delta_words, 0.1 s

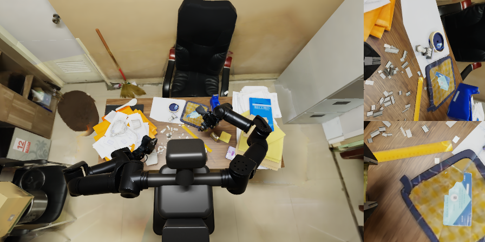R 167 1270 421, -9 99 4, 80 5 59, 52. L -189 1247 318, 44 62 65, 83 0 -56, 0. Camera 1388, 0 94 35, 100 0 0

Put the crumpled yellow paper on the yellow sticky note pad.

R right 26 up 4 near 4 tipaway 1 ccw 4 close 6 L right 0 tipaway 0
